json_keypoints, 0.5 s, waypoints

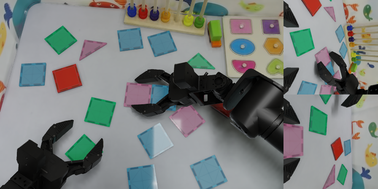R 428 85 16, 1 85 -52, 100 -1 0, 75. L 295 197 60, 76 -37 -53, -43 -90 0, 87. Camera 159 41 752, 34 4 -94, 10 -99 0
{"right": {"points": [426.5, -17.0, 78.3, 380.1, 85.7, 15.4, 475.4, 84.7, 15.6]}, "left": {"points": [203.2, 241.3, 124.3, 271.2, 148.9, 60.1, 317.8, 245.6, 60.1]}}

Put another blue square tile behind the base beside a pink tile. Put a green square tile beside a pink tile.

{"right": {"points": [398.4, -21.2, 111.8, 357.3, 85.2, 46.3, 464.3, 72.0, 46.5]}, "left": {"points": [213.8, 233.0, 125.8, 287.0, 143.8, 62.4, 328.8, 243.9, 62.6]}}
